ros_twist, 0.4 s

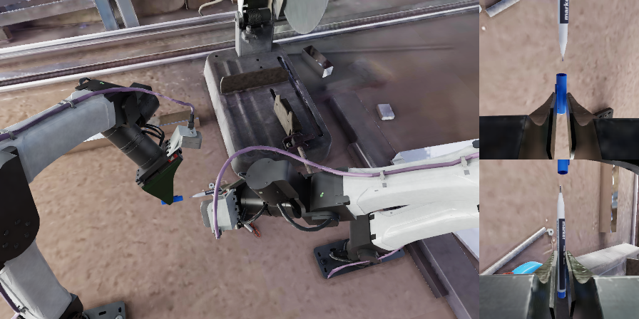R 180 -43 114, 50 70 -52, 71 1 70, 9. L 198 75 115, -43 -50 -75, -86 -1 50, 10. Camera -125 5 717, 52 -14 -84, -26 -97 0

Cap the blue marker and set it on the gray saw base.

right_twist: {linear: {x: 0.000, y: 0.000, z: 0.000}, angular: {x: 0.00, y: 0.00, z: 0.00}}
right_gripper: {position: 0.000}
left_twist: {linear: {x: -0.003, y: -0.016, z: -0.003}, angular: {x: 0.00, y: 0.00, z: 0.00}}
left_gripper: {position: 0.000}
